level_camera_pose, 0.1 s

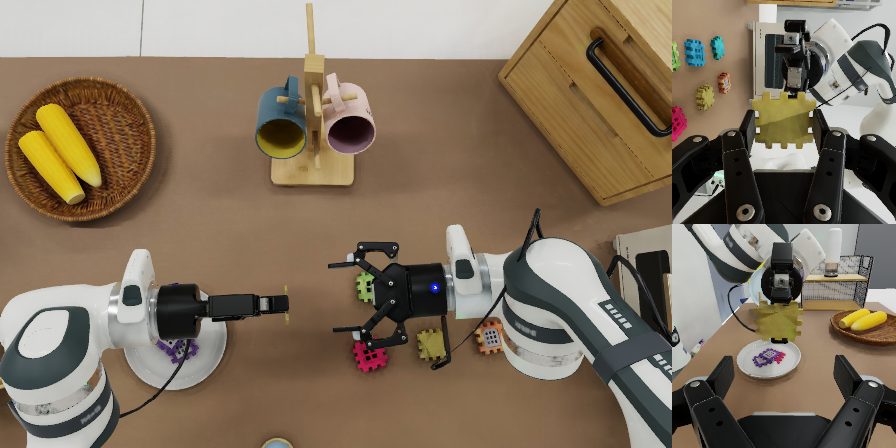R -3 687 -5, -98 16 -8, -8 3 100, 87. L -73 674 -15, 99 14 6, 13 -99 6, 52. Camera 911, 1 99 15, 100 -1 0
R499672249402516492492503600087 L482669246599514506513401506052

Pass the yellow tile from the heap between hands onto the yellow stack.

R494667250400501493493500600087 L485667249600503506503400501042
